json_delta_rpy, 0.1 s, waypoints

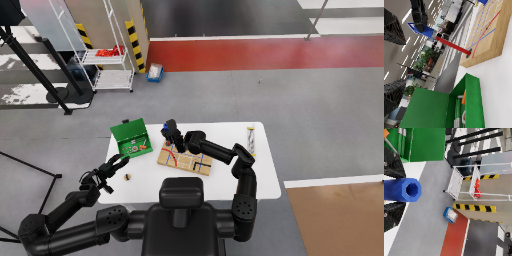R 596 113 251, 76 39 -51, 46 -89 0, 36. L 423 355 226, 80 -55 -25, 43 81 -41, 57. Camera -108 -42 1327, 55 -1 -84, -2 -100 -1

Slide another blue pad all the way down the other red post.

{"right": {"position": {"x": 0.0, "y": 9.3, "z": -4.9}, "rotation": {"roll": 0.0, "pitch": -0.1, "yaw": 2.2}, "grip": 0.00}, "left": {"position": {"x": -0.3, "y": 0.2, "z": -0.3}, "rotation": {"roll": 0.2, "pitch": 0.4, "yaw": 0.0}, "grip": 0.61}}
